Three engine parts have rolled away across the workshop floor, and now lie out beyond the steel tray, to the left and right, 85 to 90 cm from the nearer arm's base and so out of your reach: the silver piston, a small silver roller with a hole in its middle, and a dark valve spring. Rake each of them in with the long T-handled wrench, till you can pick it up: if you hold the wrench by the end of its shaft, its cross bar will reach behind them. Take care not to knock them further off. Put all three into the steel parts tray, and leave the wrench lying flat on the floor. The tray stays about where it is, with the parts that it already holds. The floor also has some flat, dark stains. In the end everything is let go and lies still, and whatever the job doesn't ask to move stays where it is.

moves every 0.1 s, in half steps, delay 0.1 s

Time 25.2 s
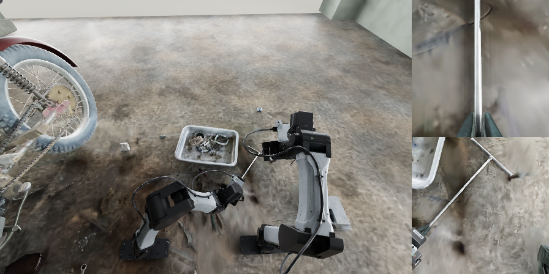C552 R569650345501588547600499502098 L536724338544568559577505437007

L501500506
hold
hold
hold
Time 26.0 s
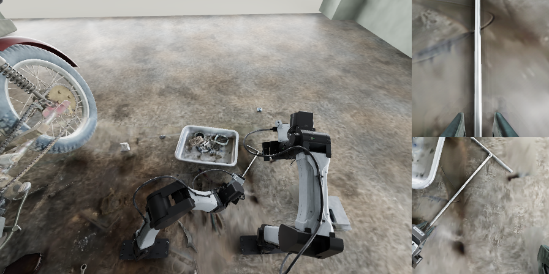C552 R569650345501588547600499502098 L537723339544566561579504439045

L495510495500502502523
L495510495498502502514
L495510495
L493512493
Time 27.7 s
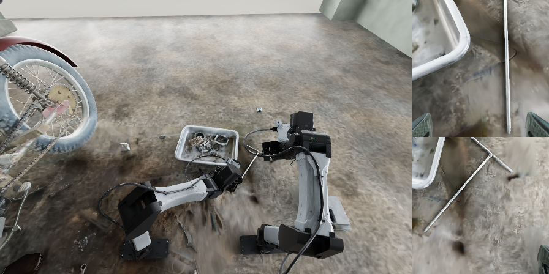C552 R569650345501588547600499502098 L522695347535571561584505446068

L376484573494484501500
L375494569491486505500
L377496569489486504500
L381494567492486503500
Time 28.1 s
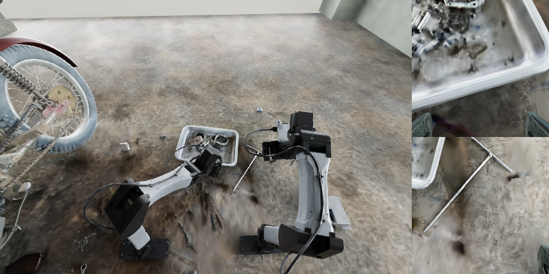C552 R569650345501588547600499502098 L499696362523575561591505460068

L383490570492488501500
L386486572492488499500
L387484578494488499500
L394482586494488497500
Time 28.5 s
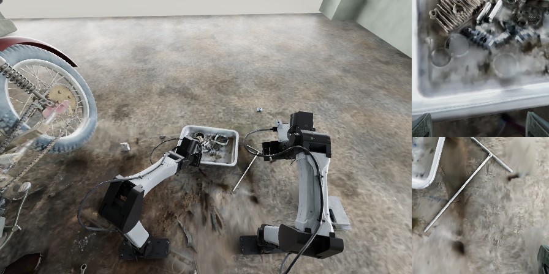C552 R569650345501588547600499502098 L475697374513579559596505473068

L393492583492490499500
L391496585492488499500
L390494587492488499500
L390494589492488499500
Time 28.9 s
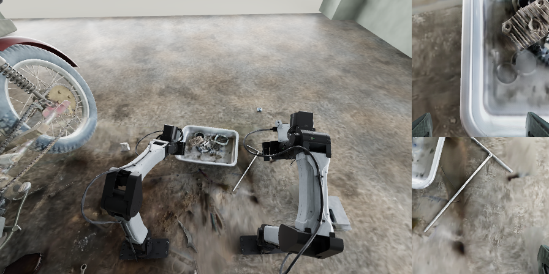C552 R569650345501588547600499502098 L454698387505584554599504485068

L390492591494488499500
L400502588496490499500
L413512584496490499500
L441528572496494499500
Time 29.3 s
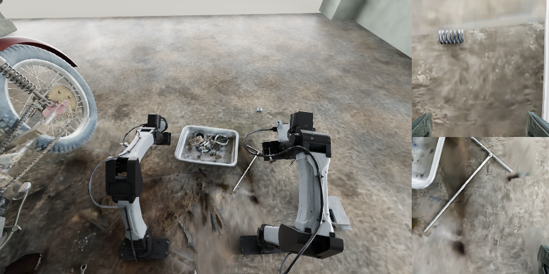C552 R569650345501588547600499502098 L434700401499587550600504496068

L463540561
L485536544
L499528534
L504506529505504497500
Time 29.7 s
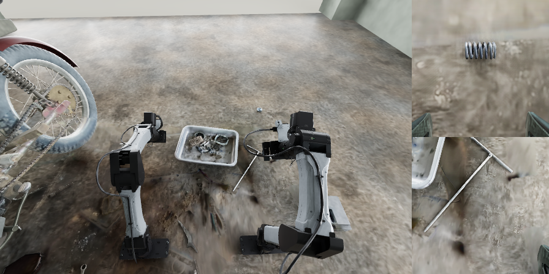C552 R569650345501588547600499502098 L428710407497589546600504498068

L505490523507502497500
L505482519506502499500
L504484517506502499500
L504484517506502499500
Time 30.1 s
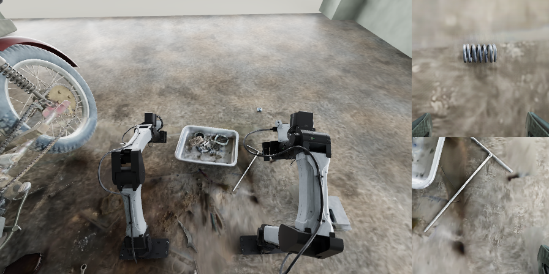C552 R569650345501588547600499502098 L429710408498588547600503498068

L504486515506502499500
L504490513
L503494507
L501498504
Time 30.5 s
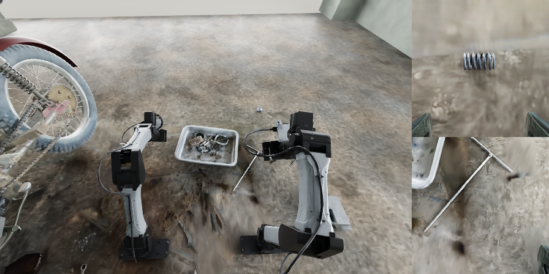C552 R569650345501588547600498502098 L429708410498587549600503498068

hold
hold
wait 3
L500508516
L500518530500496500500
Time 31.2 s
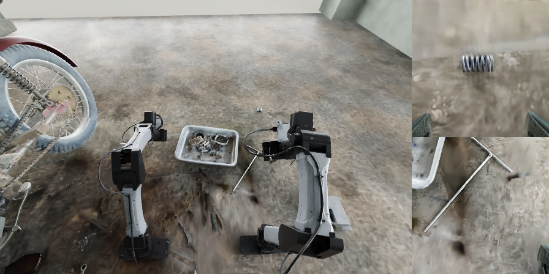C552 R569650345501588547600498502098 L429708411499587550600503497068

L499540546
L499558550496492499500
L500566540496492499500
L500566528494492499500
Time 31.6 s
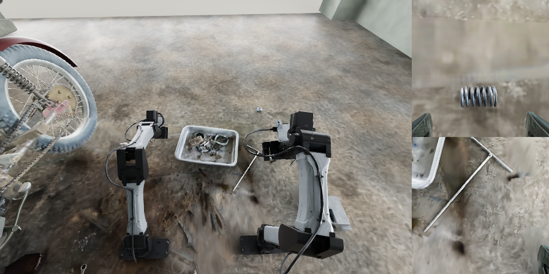C552 R569650345501588547600498502098 L429716421499586550600503498068

L501548518496494499500
L502532516
L503514508
L503504507
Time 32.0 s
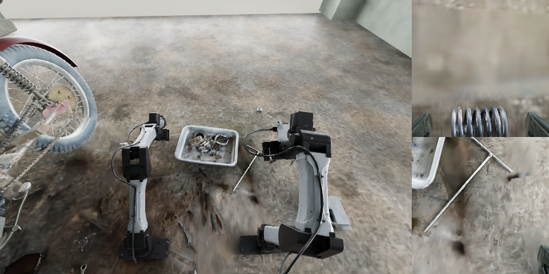C552 R569650345501588547600498502098 L429724423499587548600502498068

L504498503
hold
hold
hold
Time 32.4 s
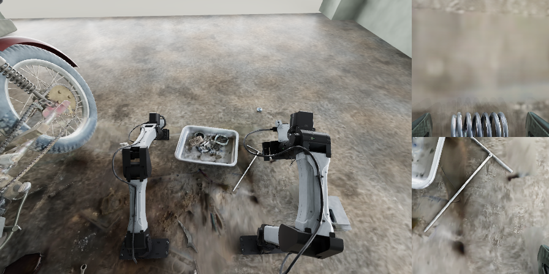C552 R569650345501588547600498502098 L429723424499587549600502498068

L502502500500496500460
L500502500500496500460
L498502500500498502460
L498502500500500502467
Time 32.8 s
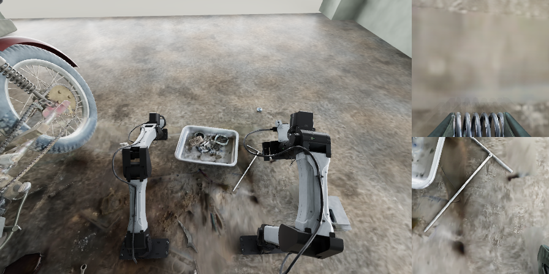C552 R569650345501588547600498502098 L428723424498587549600502501033

L500502500500500502468
L502502498500500500468
L502500498
hold
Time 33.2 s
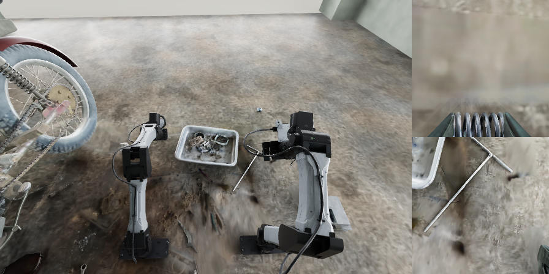C552 R569650345501588547600498502098 L428723424497587549600502501033

L503502496
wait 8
L501480496
L501460494502500500490
L501418492
L502376488506500501490
L513340494514502500490
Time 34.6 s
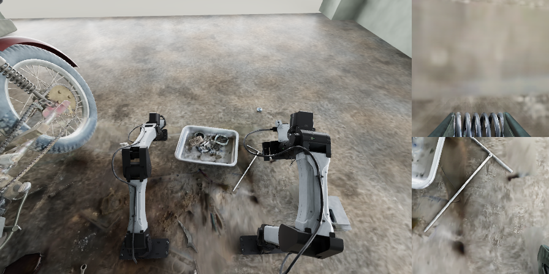C552 R569650345501588547600498502098 L428722420498590543600502501033

L526312502522504501490
L562326491520506501490
L594356477516508500490
L621400459508512499490
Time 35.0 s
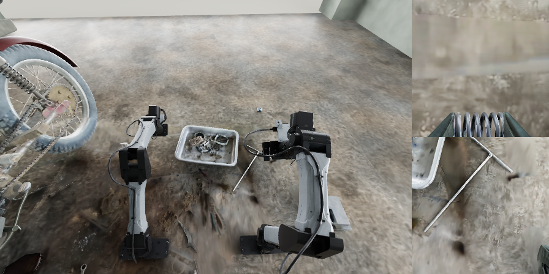C552 R569650345501588547600498502098 L437703417499588547600503497033

L631434444500512500490
L629456436496510499490
L624460437496508501490
L622454437496506501490
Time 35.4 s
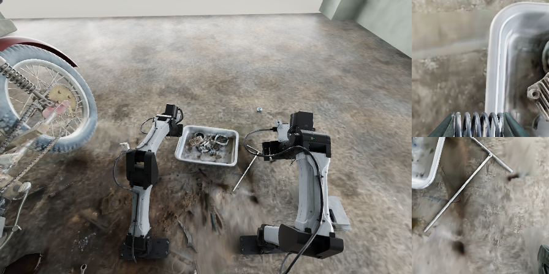C552 R569650345501588547600498502098 L462700408504590543599502487033

L622448439498506500490
L621442445500506498490
L622432453503506496490
L610446466505504497490
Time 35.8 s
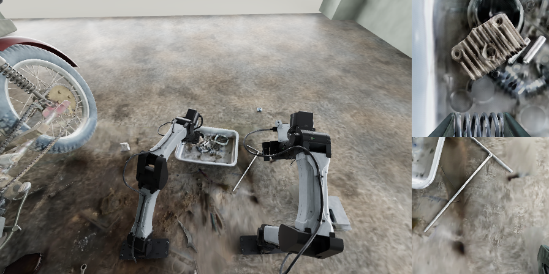C552 R569650345501588547600498502098 L484697395505593535598503478033

L599480470502502498490
L564550479494500501490
L534594487491498505490
L507614495491496505490
